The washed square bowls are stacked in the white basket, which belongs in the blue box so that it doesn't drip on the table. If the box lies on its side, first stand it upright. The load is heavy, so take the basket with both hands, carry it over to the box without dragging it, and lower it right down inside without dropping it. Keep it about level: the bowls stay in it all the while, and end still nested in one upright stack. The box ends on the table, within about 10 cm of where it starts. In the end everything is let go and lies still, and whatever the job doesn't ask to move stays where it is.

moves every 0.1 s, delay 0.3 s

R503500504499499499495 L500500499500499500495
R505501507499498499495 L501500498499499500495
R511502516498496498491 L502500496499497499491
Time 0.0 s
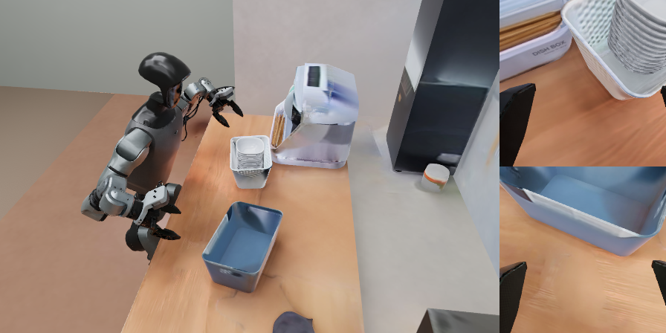C538 R454686425581557513512506401082e393683440 L486688558567558454442502418082e427688573

R515502523497495497494 L503501496498495498493
R519502529497494496491e506506501 L503502495498494498491e499503497
R520503531497493497494e495494498 L504502495498494499494e499502498
R520502532499492498491 L504501493498495499491
R520501533500492497494 L504501495498494498493
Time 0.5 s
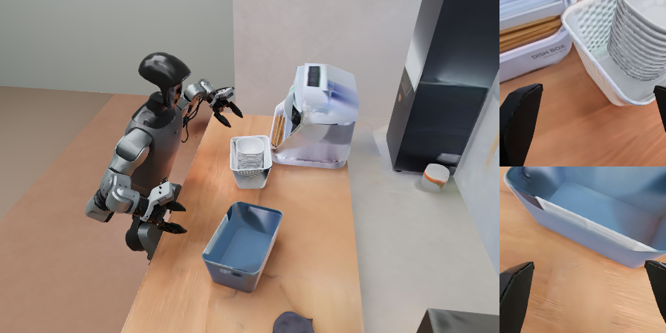C538 R459686431583554515517502401070e394684440 L487688557571555456447500415070e428689572

R520499532501493497491 L504501496498494498491
R519500532502493498494 L504501495498495498494
R518499531503494499491 L504502495498495499491
R517501531503494500494 L504502495498495499493
R516502531503495502491 L505502496498494499491
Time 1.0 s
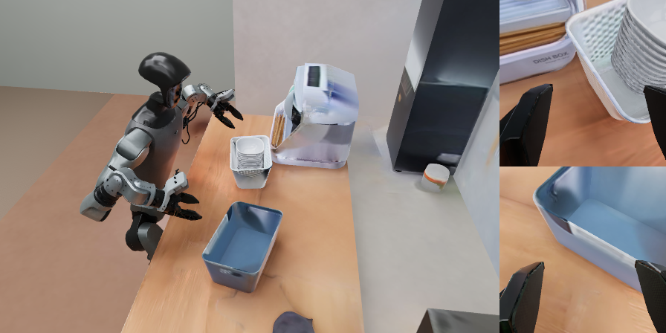C538 R468686443583552521525499403056e395680437 L489689554576551460454499411057e428690571

R516504531504495503494e518487483 L506501495498494498493
R516504531506496504491e516481483 L506502496498494498491
R518501532507498503494 L505502495498494498493
R520499533508499501491 L506502496497493499491
R519500532508500502494 L507501496497493499494
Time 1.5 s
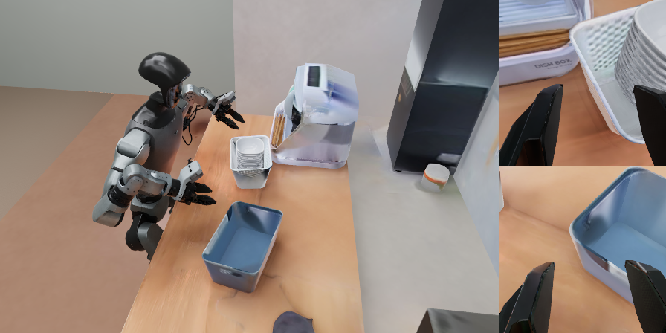C538 R476686455581552528532501405043e406679430 L492689552580548465462496408043e429692569

R518502532508501503493 L507501496496493499493
R518502531507502503500e536493495 L506501495496494499500
R518504533507504503500e540499501 L506501495496493499500e493500499
R519506534507506503500 L507501496495492499500e489497501
R521506538507508502500 L509499495494491499500
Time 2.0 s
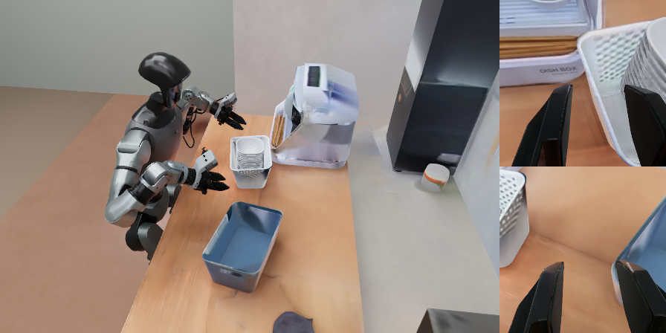C538 R485684469581548533533510406031e420676427 L495690551585545473473494404031e430694568

R522507539506510502500 L511497495493490498500
R522508539504512500500 L509498495493490499500
R523507535502514498500 L508498497493489499500e495497503
R521506530501513497500 L507497497493491500500e495495505
R519503525500513495500 L506496497494492499500
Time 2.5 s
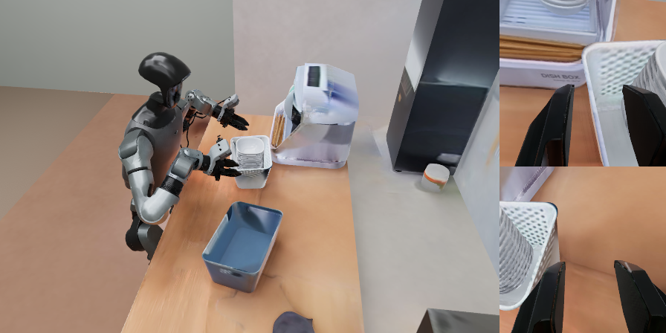C538 R495686487584546530522522405031e438682436 L499690550589542483488487402031e429694567

R516501519499511495500 L505496497494494499500
R514499517498509494500 L503498498496494500500
R510497511498507495500 L502498498497496500500e498495505
R507496508499505495500 L501498497e496493506
R504494504500502496500 L501498498
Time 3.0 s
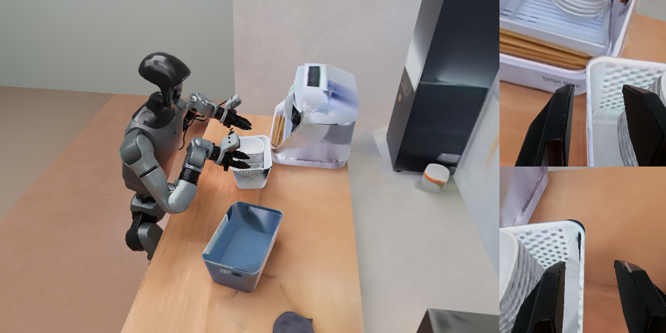C538 R502690498589544515506522403031e447688452 L501689550591541492500479402031e428693568

R503493503500501496500 L501498500
R502492503
R502492503
R501492502
R501492502
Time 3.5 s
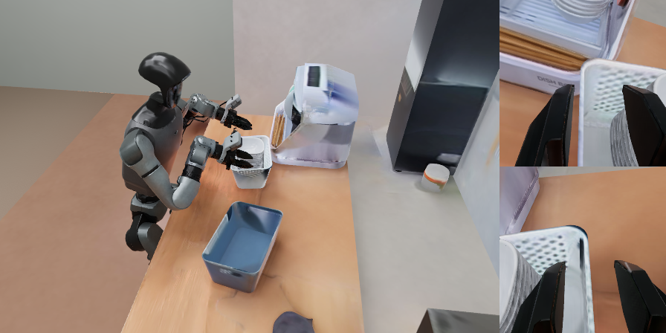C538 R503690499590542510501521402031e448689456 L502688549591541492501477403031e428692569

R501492503
R501492503
R501492503
R501492503
R501492502
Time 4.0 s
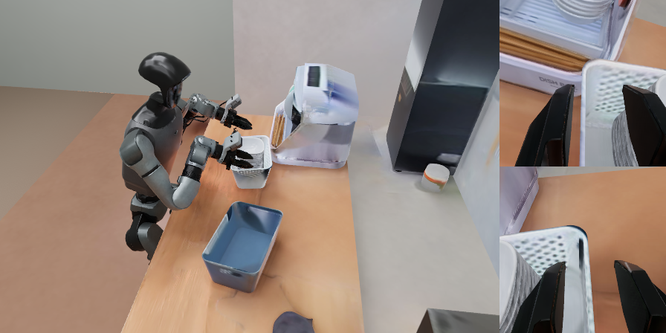C538 R503690499590542510501521402031e448689456 L502688549591541492502477403031e428691569

R501493502
R501495502
R501496501
R500497501
R500497501
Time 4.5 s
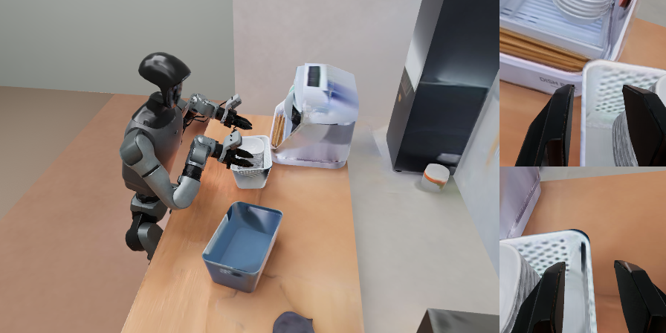C538 R503689500591541511502521402031e449689456 L502688549591541492502477403031e428691569

R500497501
R500497501
R500497501
R500497501
R501497501
R501498500
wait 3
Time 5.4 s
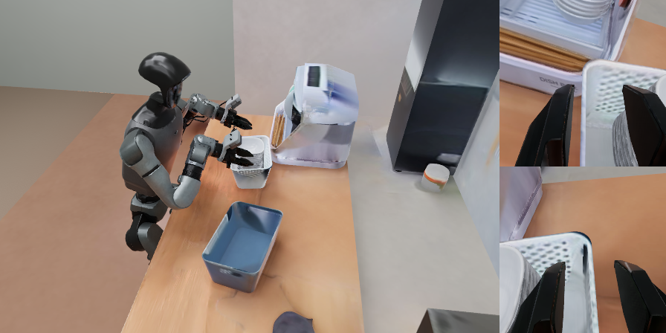C538 R503689500591540511502521402031e449689456 L502688549591541492502477403031e427692569

R500503500500499501500 L500503500
R501505501 L500506499500500501500
R501513501500499504500 L499513498500500504495
R501521501500499505500 L499518497500501505500e496502497
R500526502500498506494 L499523498500501506495
R500526501499498506494 L500524499500501505500
R500522501499499505500 L500521498500501505500
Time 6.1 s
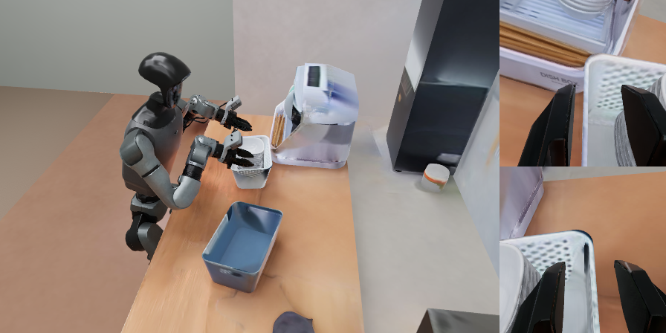C538 R504692501590542512503522402031e448689456 L501692549590543492503477403027e427693568

R500520500499499505500e491507503 L500519499501501504500
R499514500500499503500e492507503 L500513498501501503500
R500510499 L500509499
R500504499 L500504498
R500503499 L501502498
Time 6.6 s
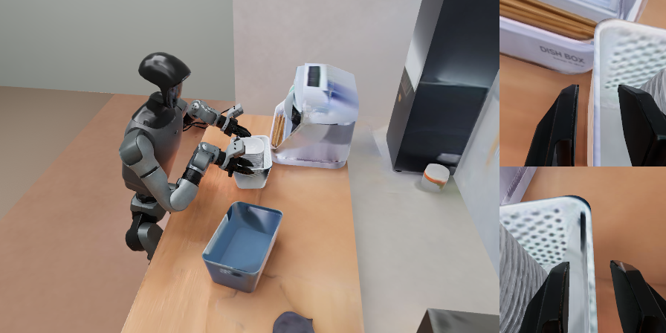C538 R504700501586549514504522402025e446691456 L501700549587549493504478403025e425694565

R499503500500500501475 L501501498499501501476
R499503500500500501475 L500501498499501501476
R499503500500500501488 L500500498500501500489
R499503499 L500500498
R499503499 L500499498
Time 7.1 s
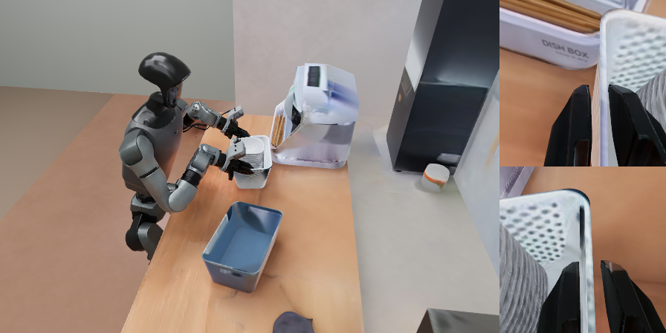C538 R504701501586548515505522403004e445692456 L501701549586550492504478403004e425695564

R499503500 L500499498
R499502500 L501499498
R499502500 L501499498
R499502500 L500500498
R499502500
R499502500 L500500498
R499502500 L501499498
R499502500 L501499498
R499502500 L500500498
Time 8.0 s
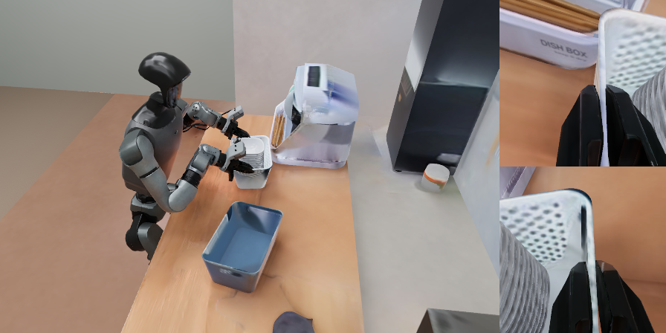C538 R504701501586548515505522403004e445692456 L501702549586550492504478402004e425695565

R499502500
L500499498
L501499498
L501499498
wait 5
R499499499 L500498498
R499497499 L500495498
R500489498500500499497 L501489496499501498497
R500483496500500497497 L502483495499501496497
R502475491501501495497 L504475490499501494497
R505467487501501493497 L508468485498501492497
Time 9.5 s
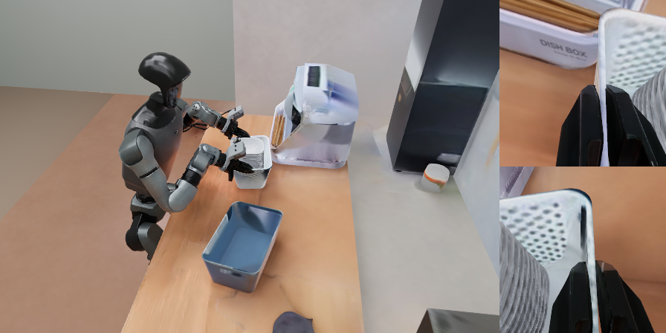C538 R504701501586549514504521402004e445692456 L501701549586551492504479402004e426694566

R508462478501502493497 L512464477498501492497
R509463472501503494497 L514466470497502493497
R510464467501503494497e503489483 L516468465497503493497
R511465465501503493497e502488482 L516470463495502494497e547486507
R512465464501503493497 L517471462495502495497e549482504
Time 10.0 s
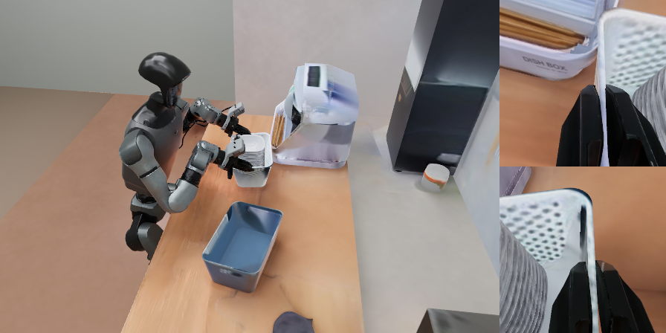C538 R504693493588547511502520402004e446689452 L503693541587548490499481402004e435692569

R513464464500503493497 L517473462495502495497
R514464465500503494497 L519474463494502496497
R515465466500502494497 L520476464494502496497
R517464466500503494497 L523475465494502497497e543481482
R519464466500503494497 L524475465494503497497e539479481
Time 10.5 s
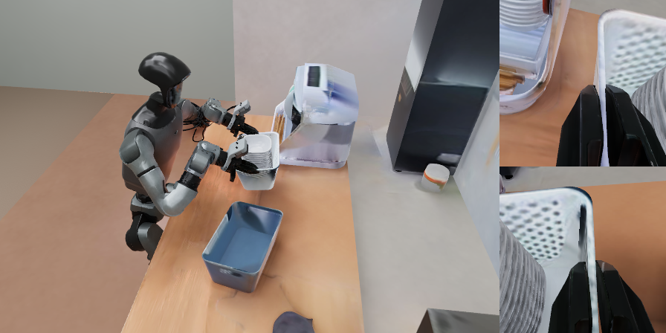C538 R509683477590543505497518402004e447683443 L510683525589543484493479402004e456687568

R520462465500503495497 L526473463495503497497
R519463462500504496497 L526473460494503498497
R514465457501505497497e503479490 L524474455496505498497
R509468454502506497497e500483491 L521475452497506499497
R502471451503507497497 L514475448498506499497
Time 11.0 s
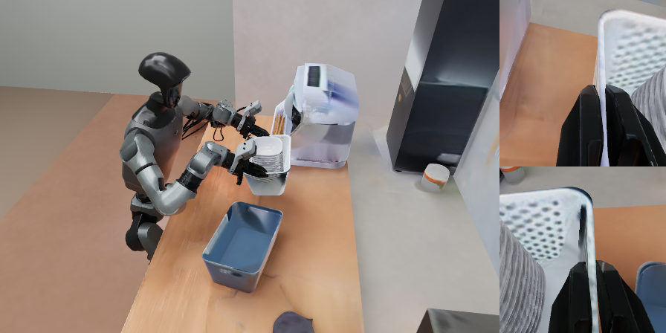C538 R515675463590543500493515401004e447675436 L518676511588542479488476404004e472681559

R497472448504507497497 L510475446498507498497
R490474448504508496497 L504477445499507498497
R486477448505508496497 L500478445499507497497
R482479450504507495497e481495489 L495479445499507497497
R480479452504507494497e481496490 L492480448498506496497
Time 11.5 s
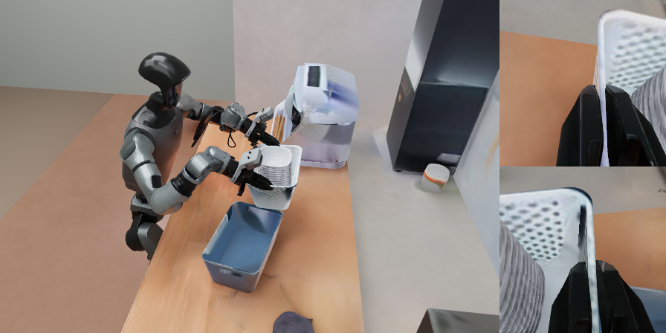C538 R515670439587548490481515403004e443669430 L524671486583547470479476405004e482674540

R478479456503506493497 L489481453497505495497e495491460
R477478460501505492497 L486481457496505495497e492494463
R479479469500504491497 L488480468496502494497
R481479475500503491497 L486480472495503494497
R484477481498502491497 L488481480494501494497
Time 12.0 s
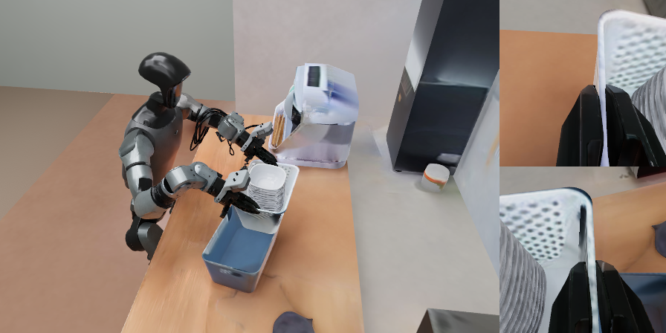C538 R504672419584552483470518406004e433668426 L518672465578551463470478407004e483671524

R487477485498501492497 L489481483494501494497
R492477490497501492497 L493480489494500494497
R495477493497501492497 L496480492494500494497
R498478496498501492497 L499480495495499494497
R501478498498500493497e494493497 L501480497495499495497
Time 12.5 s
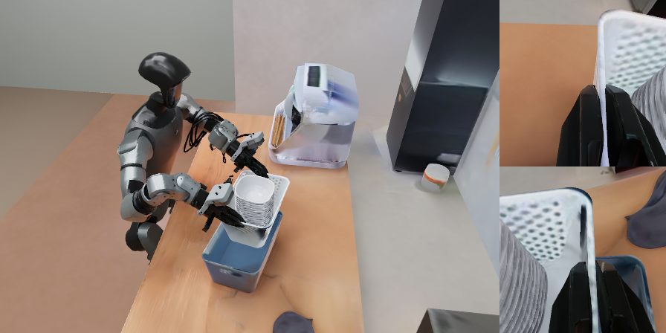C538 R496672411584551481467519408004e426669424 L511673456577550460467478408004e480672516

R502479499498500493497e496492497 L502481498495499495497
R503479499498500493497 L503481499495499495497
R503480499498500493497 L503481499495499495497
R503479499498500493497 L503480499495499495497
R503479499498500493497 L503480499495499495497
